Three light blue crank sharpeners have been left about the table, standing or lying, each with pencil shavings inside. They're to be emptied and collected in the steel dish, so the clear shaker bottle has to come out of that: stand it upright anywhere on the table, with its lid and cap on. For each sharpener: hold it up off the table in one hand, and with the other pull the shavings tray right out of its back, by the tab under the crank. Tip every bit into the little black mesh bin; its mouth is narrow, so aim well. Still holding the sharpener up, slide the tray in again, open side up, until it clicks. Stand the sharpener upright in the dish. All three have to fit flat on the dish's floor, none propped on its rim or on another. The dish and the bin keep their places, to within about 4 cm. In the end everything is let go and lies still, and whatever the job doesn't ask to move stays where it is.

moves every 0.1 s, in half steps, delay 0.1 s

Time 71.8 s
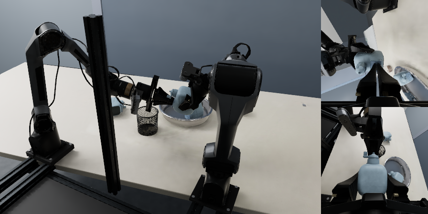C530 R516617456443575533528480594058 L511616457594525477481594528003

R510506501 L460490506
R513508498499500497490 L447488509
R520510496 L438488510500502500498
R526514496498502493490 L446494510
R523514495498500493490 L454496506501502498498
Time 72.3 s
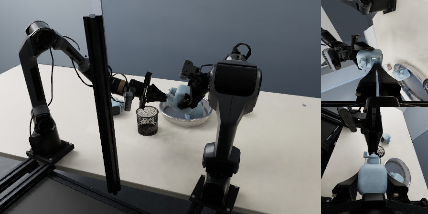C530 R516616456442574534529480594058 L504613459594525477482594528003

R513510493 L460496502
R511508493 L460496500
R508508494 L471498497
R507508492 L476498497
R507508492 L476498497
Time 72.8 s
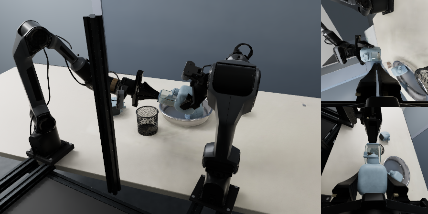C530 R518617456443575534529480593058 L498612460594524478483594529003

R509508490498496499490 L474498496496502501498
R507508490 L476496497
R503506490 L478496497
R500506494 L478496497
R499506496 L482498497
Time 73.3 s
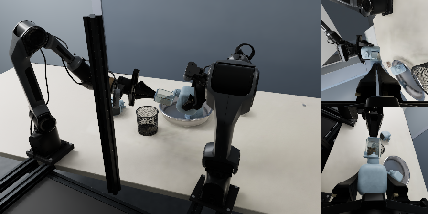C530 R519617455443575534528479594058 L495611461594524477483594528004

R499506496 L487500496
R499506496 L489500494
R497506495 L491500495
R497504497 L492500493
R499504497 L491500495
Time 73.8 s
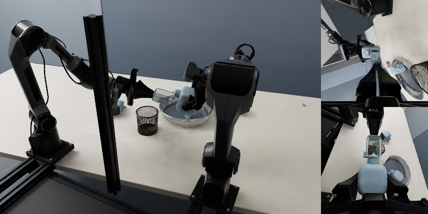C530 R519617455443575533528480594058 L494611461594524477483594528004

L495500496
L497500497
hold
hold
hold
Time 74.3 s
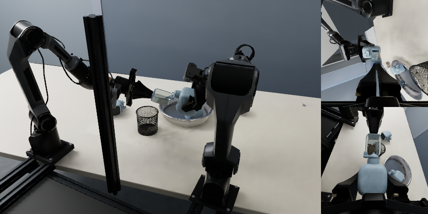C530 R519618455442575532528481594058 L493611460594524476483595527004

hold
L489498501
L480496502499498502498
L482496503501488504498
L491500501502480507498
L498508518502464513498
L502512534500454515498
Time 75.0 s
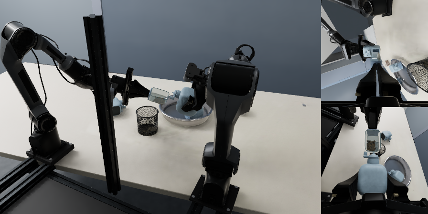C530 R519618455442575532528480594058 L490610460595525480481594528004

L495516557495442522498
L485522573490434526498
L469532578481432534498
L456538579473432538498
L449536562462438541498
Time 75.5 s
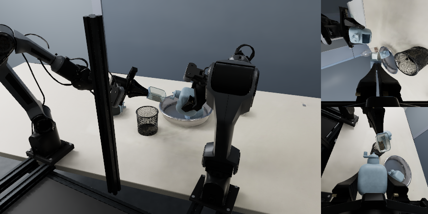C530 R519618455442575532528481594058 L487614471589542518456589509004

L447534542451446541498
L454520519442458536498
L463506499440472529498
L480486490446484519498
L490472491451490508498
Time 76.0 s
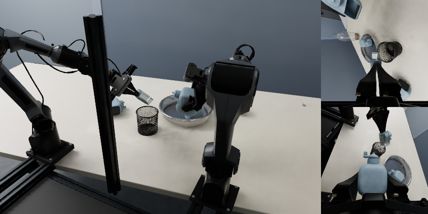C530 R519618455442575532528481594058 L477619479567570526440571464004

L498472499466496502498
L503476503477500499498
L506488500487502500498
L507496498491502501498
L506500495
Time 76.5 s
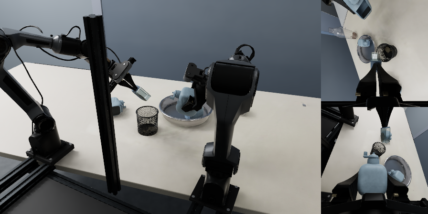C530 R519618455442575532528481594058 L476615480565574516441563449004

L506500495
L506498495
L506498495
L505498497
hold
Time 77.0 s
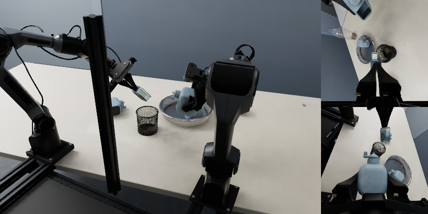C530 R519618455442575532528481594058 L476615479565575515441562448004

hold
hold
hold
L503510497494492498498
L506522494489484496498
L509544492483478495498
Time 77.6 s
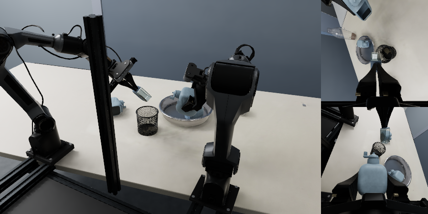C530 R519618455442575532528481594058 L477615479565575514441561446004

L508564488481476494498
L505556491475470494498
L502534494468462490498
L501514498454444486498
L499508497440430483498
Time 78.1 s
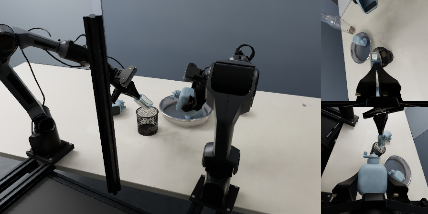C530 R519618455442575532528481594058 L478623478565574515457552427004

L499508497428416482498
L499504497422410480498
L501500498421406477498
L501500498419406477498
L501502498419406479498
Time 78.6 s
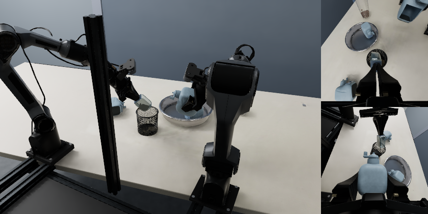C530 R519618455442575532528481594058 L478624478566573518516509402004

L501500498419406479498
L501500498417404478498
L500500500417404476498
L500500500419406477498
L500500500421408477498
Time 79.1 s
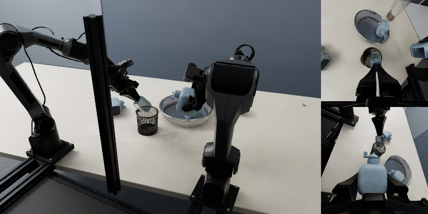C530 R519618455442575532528481594058 L477625478564574519565460436004

L500498500431420480498
L500498500440432483498
L500500500457452489498
L500500500471466493498
L500500500484480497498
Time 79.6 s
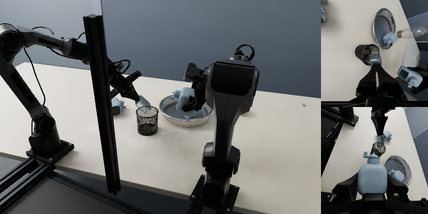C530 R519618455442575532528481594058 L477625477563575520577436501004

L500500500492490498498
hold
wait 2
L500498500510508503498
L500494500515518505498
L500488500531536510498
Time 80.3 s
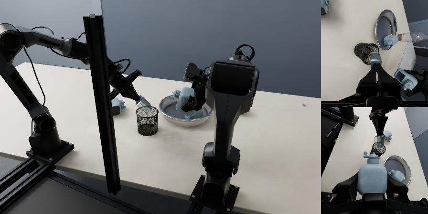C530 R519618455442575532528481594058 L478624477562576520575435511004

L500480500544550512498
L500474500562570517498
L499468497576584520498
L499464497585596523498
L499464496590600522498
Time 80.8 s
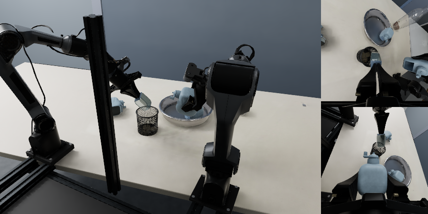C530 R519618455442575532528481594058 L478622478563575520577445468004

L500472494593600523498
L500480492598596522498
L502486492603592520498
L503492497606588517498
L509492499610584511498
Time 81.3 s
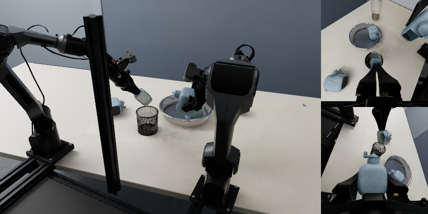C530 R519618455442575532528481594058 L478617477566572523530503405004

L515486500613580506498
L523476493614580498498
L531468482614582492498
L532462464607582487498
L533462449603582486498
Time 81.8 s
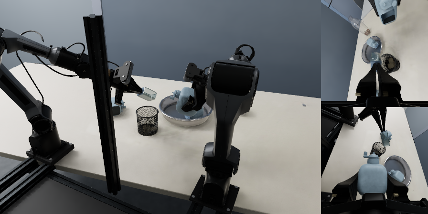C530 R519618455442575532528481594058 L481616477577557531483564425004

R497498501 L527466439592578487498
R495498503 L520472435583576488498
R493498502 L515484440572568491498
R492498504 L510496440565564493498
R492498504 L517504451552552495498
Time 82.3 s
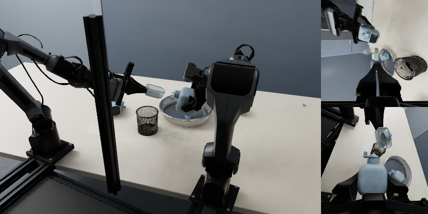C530 R518618454442575532527481594058 L487609466593535511465594498004

R494496506 L523506459543542497498
R498496506 L527506469526524498498
R500496506 L527502475513514498498
R500496506 L522496482505506497498
R502496507 L519496487
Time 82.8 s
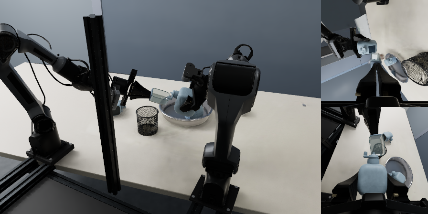C530 R517618454441575531526482595058 L491611460594533499468591527004

R502498507 L511496491
R503498505 L506498494
R501498504 L504498495
L503498497
L503498497
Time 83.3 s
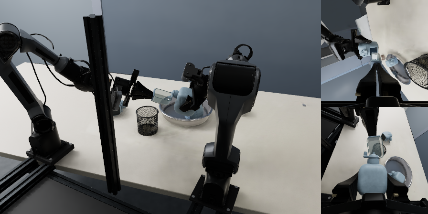C530 R517618455442575532527481594058 L493611459594533498469591527004

L501498496
L501498496
hold
hold
hold
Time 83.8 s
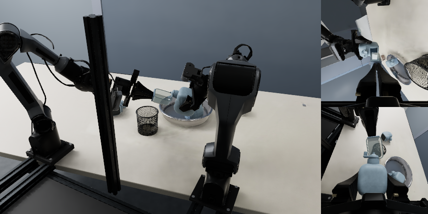C530 R517618455442575532528481594058 L493611459594533498469591528004

hold
L503500497
L508500494
L511502493497500501498
L511504493
L510506495
L509506497
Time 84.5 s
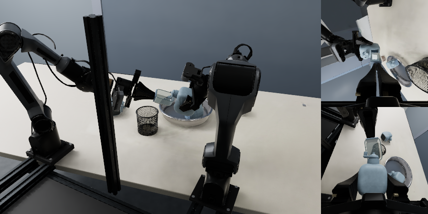C530 R517618455442575532528481594058 L494611458595532497469592526004

L506504500
L504502501
hold
hold
hold
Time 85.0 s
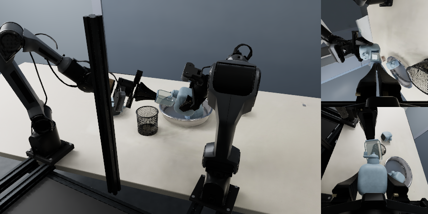C530 R517618455442575532527481594058 L496611457594533497469592525004

hold
L503498499
L506494495502502501498
L508492494
L506490494
L504494493
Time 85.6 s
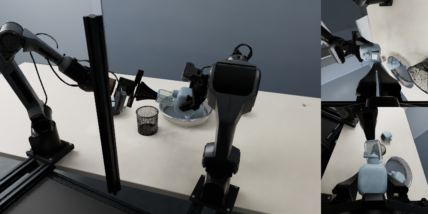C530 R517618455442575532527481594058 L497611457594533497469591527004

L504496493
L505496491
L506496489
L506498489
L504498489501502496498
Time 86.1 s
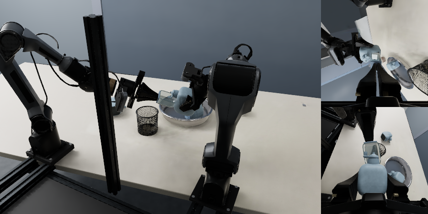C530 R517618455442575532527481594058 L497611456594534497468591527004

L504498489502502494498
L504500489502504492498
L503502490500506492498
L503502490500508492498
L504502493499512491498
